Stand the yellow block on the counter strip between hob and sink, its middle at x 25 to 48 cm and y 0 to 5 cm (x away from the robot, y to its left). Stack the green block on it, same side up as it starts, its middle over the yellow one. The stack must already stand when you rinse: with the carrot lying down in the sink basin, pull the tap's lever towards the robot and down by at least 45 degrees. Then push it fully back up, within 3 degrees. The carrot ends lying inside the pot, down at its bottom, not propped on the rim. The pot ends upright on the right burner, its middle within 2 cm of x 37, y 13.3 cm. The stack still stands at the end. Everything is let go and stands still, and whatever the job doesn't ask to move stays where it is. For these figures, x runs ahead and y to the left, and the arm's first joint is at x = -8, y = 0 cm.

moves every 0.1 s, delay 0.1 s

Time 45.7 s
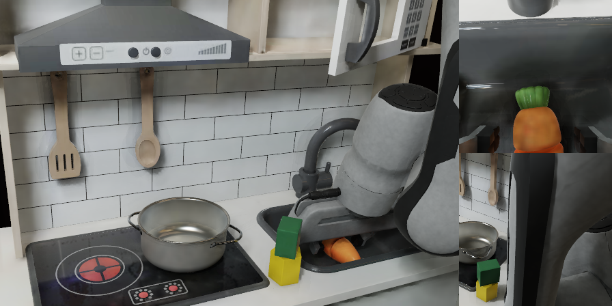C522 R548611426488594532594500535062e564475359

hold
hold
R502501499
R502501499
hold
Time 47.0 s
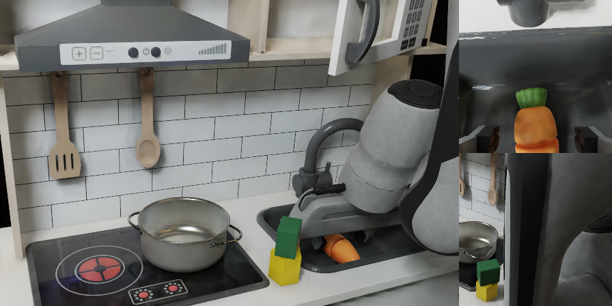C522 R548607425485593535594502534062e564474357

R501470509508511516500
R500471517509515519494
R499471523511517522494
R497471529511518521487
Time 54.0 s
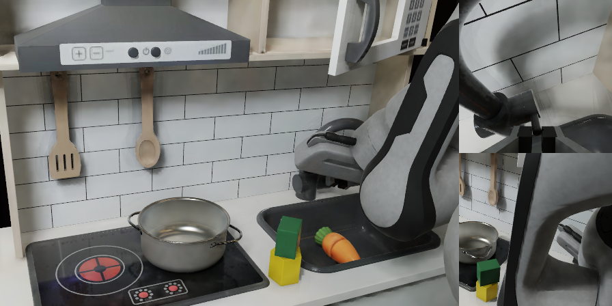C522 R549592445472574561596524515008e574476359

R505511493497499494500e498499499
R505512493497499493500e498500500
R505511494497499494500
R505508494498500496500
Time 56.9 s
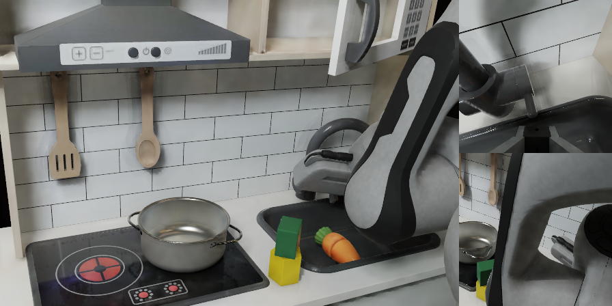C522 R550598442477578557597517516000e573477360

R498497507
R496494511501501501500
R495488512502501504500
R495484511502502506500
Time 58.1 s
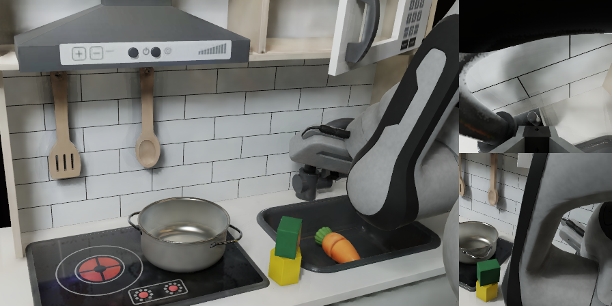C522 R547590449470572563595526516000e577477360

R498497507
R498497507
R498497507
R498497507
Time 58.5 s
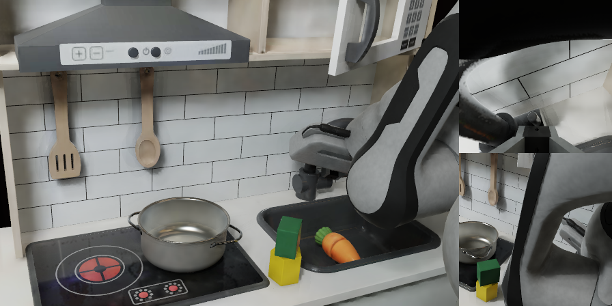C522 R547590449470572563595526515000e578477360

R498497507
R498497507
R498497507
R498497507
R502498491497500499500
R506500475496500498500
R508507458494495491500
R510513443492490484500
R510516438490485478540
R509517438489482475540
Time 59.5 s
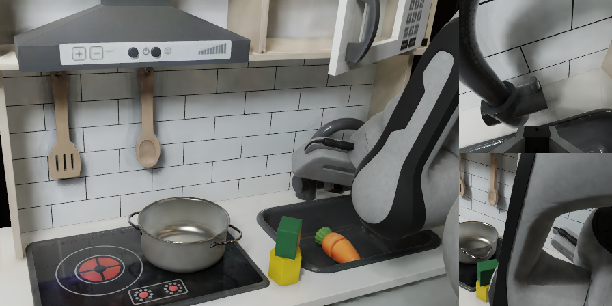C522 R548595441471576558596520521006e577476358

R506513446490483477540
R505510453491485481528
R505503467493491487515
R506498478495495492505
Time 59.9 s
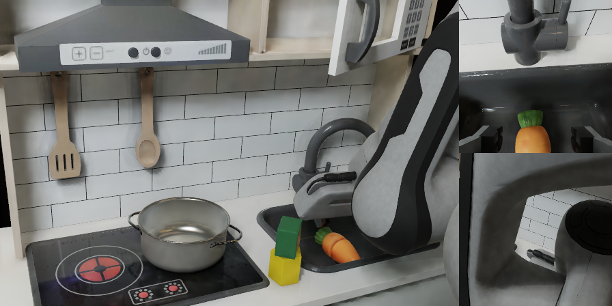C522 R548601428478586547593504536059e572472354

R506495486497498495500
R506495490498499496500
R506495491498500497500
R505495491498500497500
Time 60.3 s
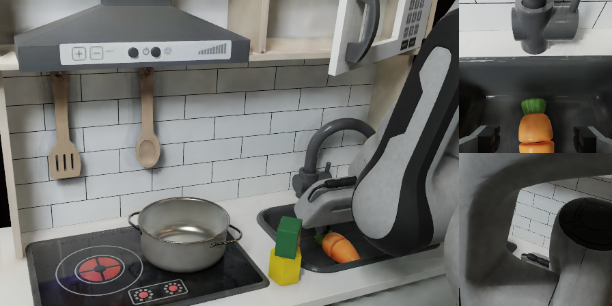C522 R549602425480587545592502539061e571471352

R504495492498500497500
R503495494
R501497496
R500499498
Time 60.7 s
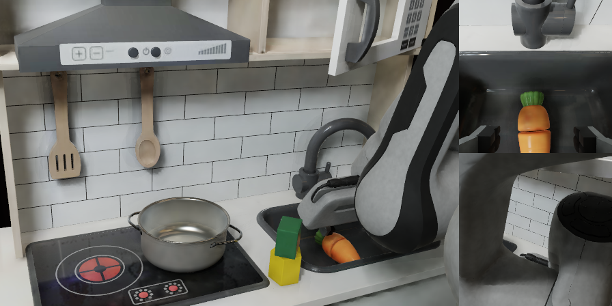C522 R550600423482588543592500539061e571470350

hold
R499502501
R499502502
R499502502
R499502502
R499502502
R499502502
R499502502
R500502502
R500502502
R500502502
R499501503
R499501503
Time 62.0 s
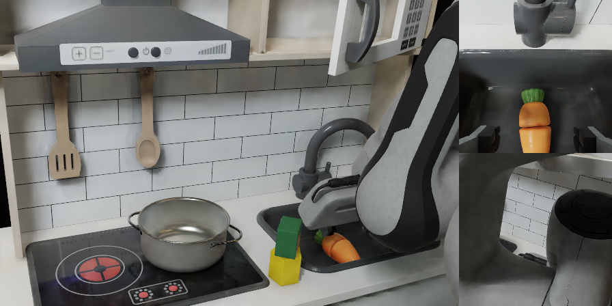C522 R550600423482589543592499539061e570469349

R499500502
hold
hold
hold
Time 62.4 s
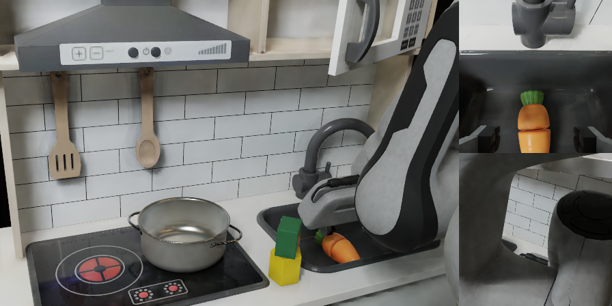C522 R550600423482589543592500539061e571470350

hold
R497513504500496501500
R494526507500491501500
R492535511501490501500
R492540513501491501500
R495531511501494501500
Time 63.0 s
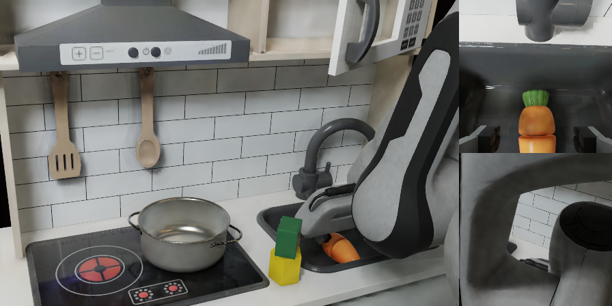C522 R548606424480589541590500544061e571473355

R497520508502496500500
R500509506502498500500
R501501504
R502498503
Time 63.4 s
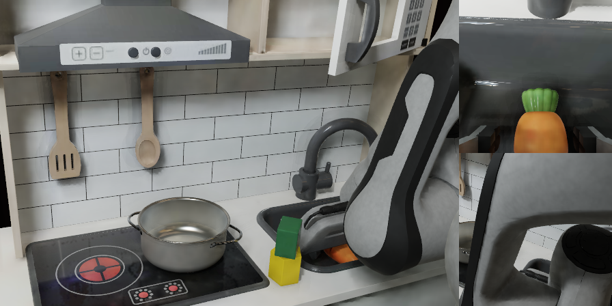C522 R547612426478589540589501546061e572478362

R502498502
R502498501
hold
hold
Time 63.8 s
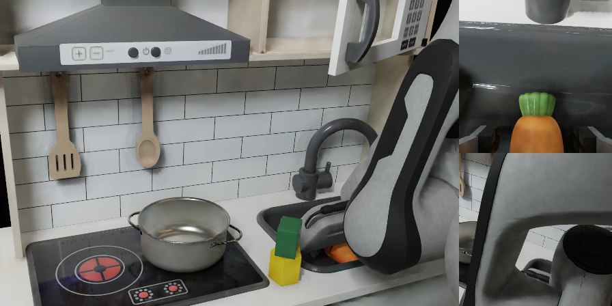C522 R547612427478588541588500547061e572478362

hold
R500501498
R500501498
R500501498
R500500498
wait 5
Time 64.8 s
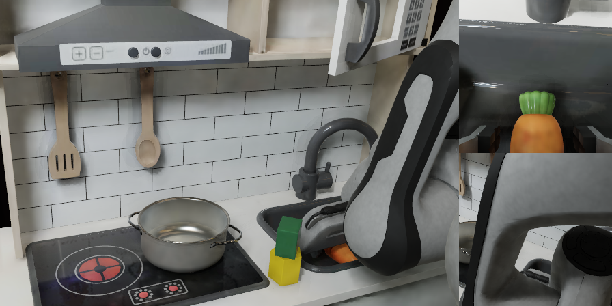C522 R547612427478588541588500547061e572479363

R500500500500500500494
R500500500500500500494
R500500500500500500487
R500500500500500500487
R500500500500500500494
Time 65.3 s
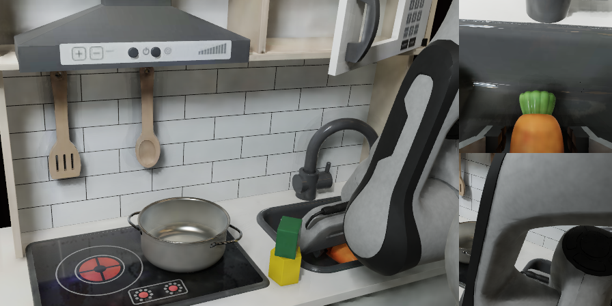C522 R547612427478588541588500547044e572479363

R500500500500500500487
R500500500500500500487
R500500500500500500487
R500500500500500500487
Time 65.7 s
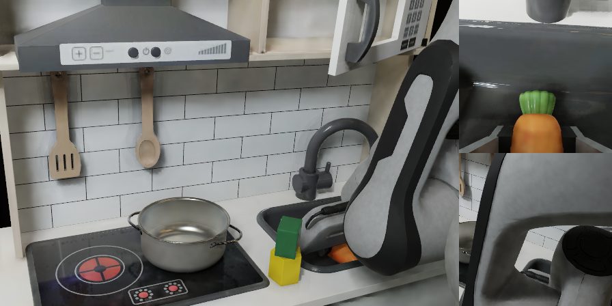C522 R547612427478588541588500547034e572479363

R500500500500500500494
R500500500500500500494
R500485500502502498494
R501470501504504496504
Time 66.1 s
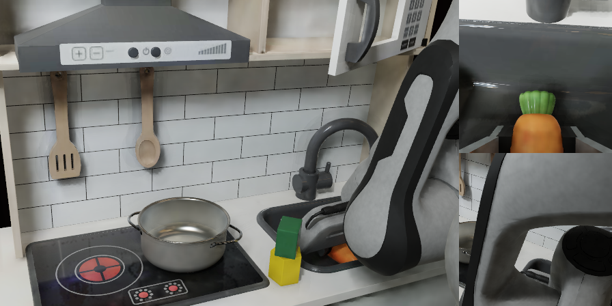C522 R547612427478588541588500547034e571478362

R500454499507508496500
R498441495508512498500
R493444488508514500500
R490452481507515503500
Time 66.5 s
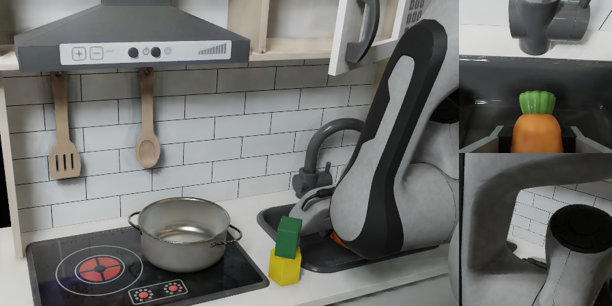C522 R548603429484586549592495539034e566473356

R480464471507519505500
R471472464507523508500
R453474461507522509500
R438473461508518509500
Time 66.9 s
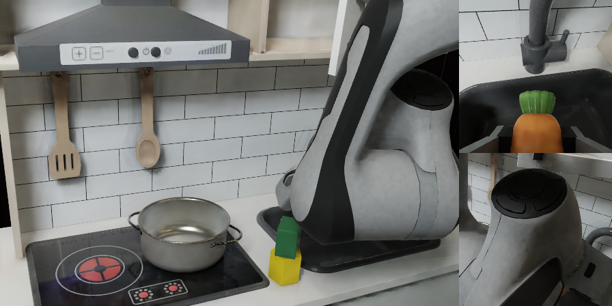C522 R542592422492581558598497518034e558467344

R427465473508507508500
R422459486508497505500
R420456496505488504500
R418458502501483502500
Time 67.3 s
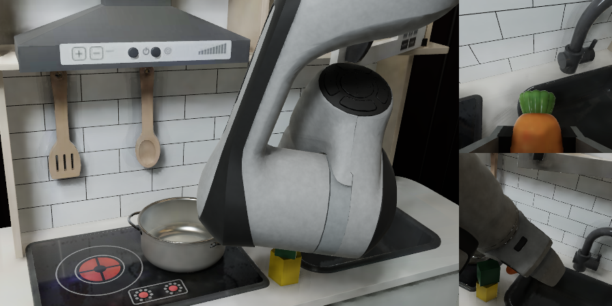C522 R522584413492575565599501510034e548466335

R421471497494481503500
R425482491489481504500
R435496484484482504500
R443506480481482504500
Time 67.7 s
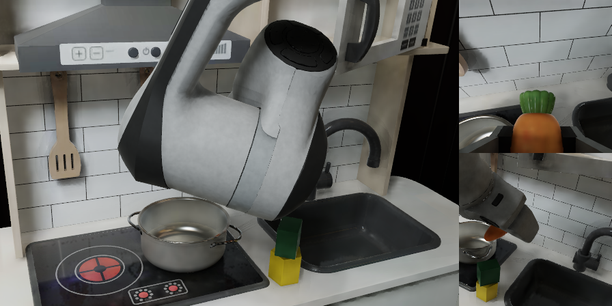C522 R502577411481578560596503526034e547464328

R454516482481484502500
R464522486484486502500
R477517493488492499500
R485525495489495493500
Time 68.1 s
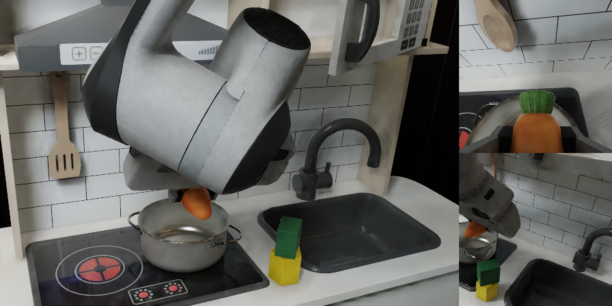C522 R491582406472586543591510539034e546464327

R489530494489498490500
R492529491490500489500e470507489
R494527490491501488500e468508486
R495524492493501488500e467509484
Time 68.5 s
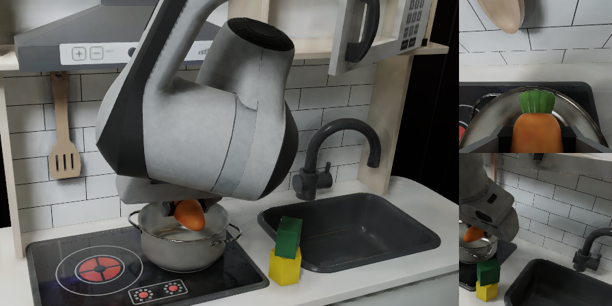C522 R489588405475590536590509542034e542465327

R497519493496502489500e470508484
R498515494497502491500
R498510497498502494500
R498507498498501496500
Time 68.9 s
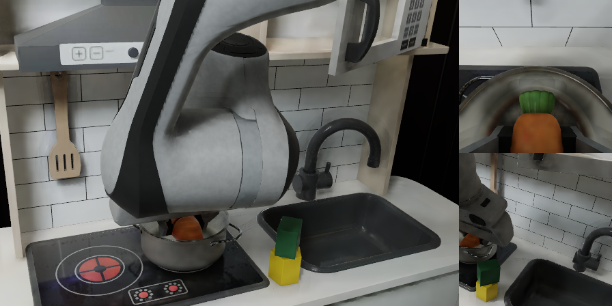C522 R489593403483593533591502542034e536467323

R498504500498501498500
R497503500
R496502499
R496502499
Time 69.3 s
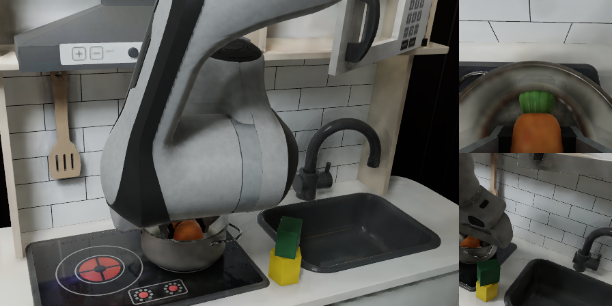C522 R489594403485593533591500541034e534467322

R496501500
R497500501
R497500502
R498500501
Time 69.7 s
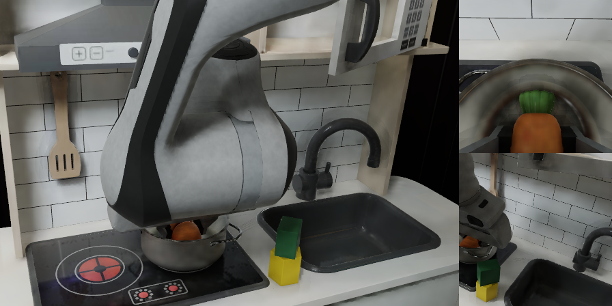C522 R488594403486594531591500541034e534467322

hold
hold
hold
hold
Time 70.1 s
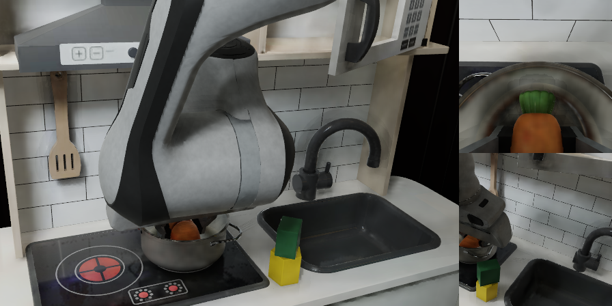C522 R488594403486594531591500540034e533467322

hold
R500500500500500500514
R500500500500500500514
R500500500500500500511
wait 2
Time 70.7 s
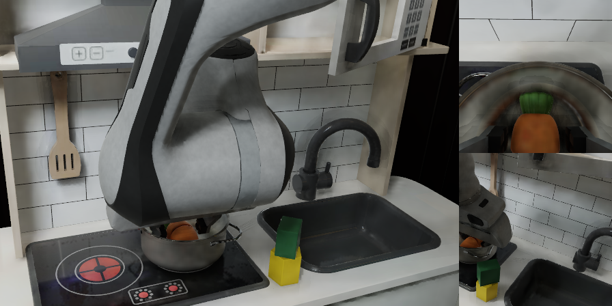C522 R488594403486594531591500540047e533467322

hold
hold
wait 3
R500490499499500499500
R500487498
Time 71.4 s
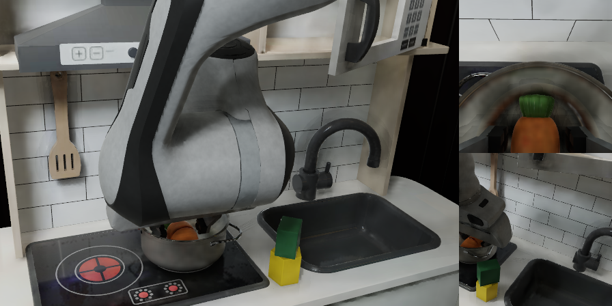C522 R488594403486594531591500540047e534467322

R499479497498500499500
R499481495
R500470487494500500500
R502462479492500499500
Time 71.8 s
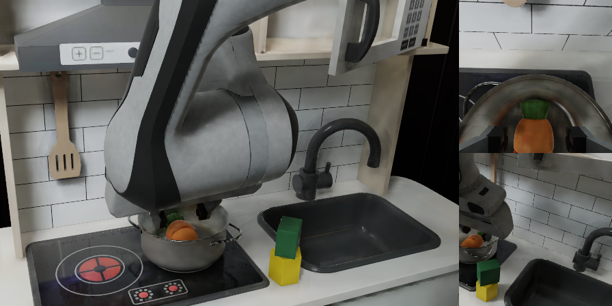C522 R488588404489594531591497540047e536466317

R503460472491500499500e525492447
R503459466490500499500e521496438
R502467471493499499500e514499446
R501475478496499500500e508501457
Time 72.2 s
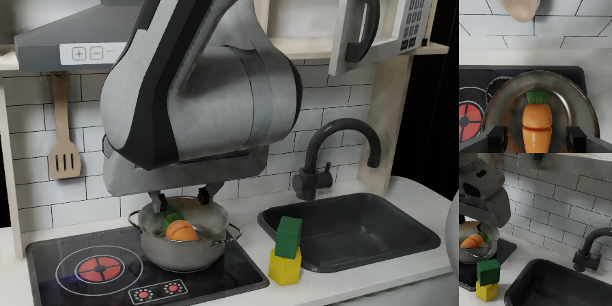C522 R489580399490597524592499539047e541464308

R502486487
R505496493
R507503496
R508506497
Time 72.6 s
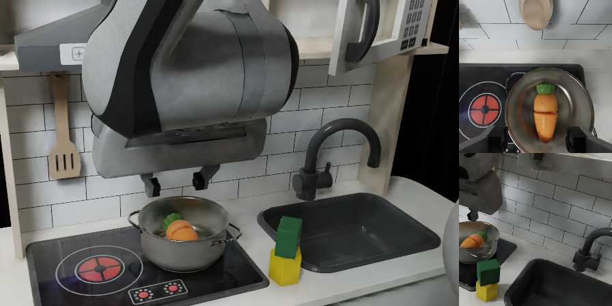C522 R487574396490597524592499539047e542464299

R507507497
R506506497
R503505497
R501503498
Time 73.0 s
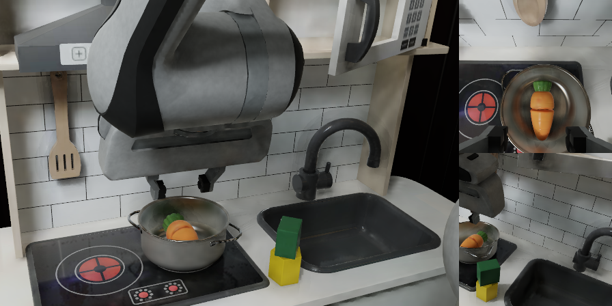C522 R489575395490597522592500540047e542464298

R499502499
hold
hold
hold
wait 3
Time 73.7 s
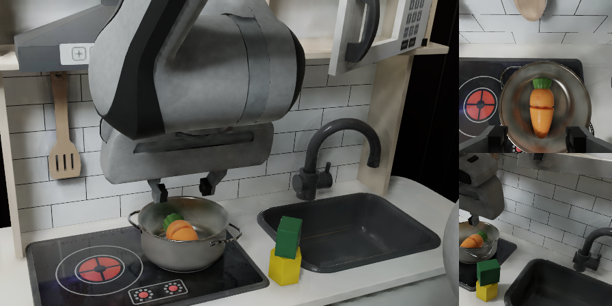C522 R489575395490597522592500540047e542464299

hold
hold
hold
hold
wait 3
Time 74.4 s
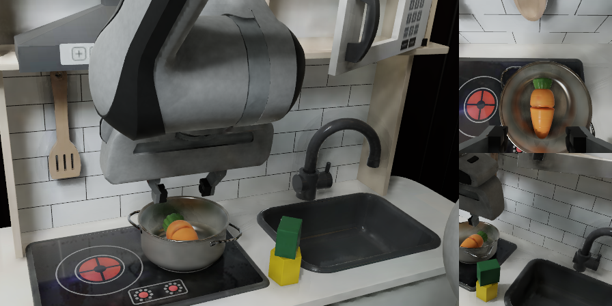C522 R489575395490597522592500540047e542464299

done
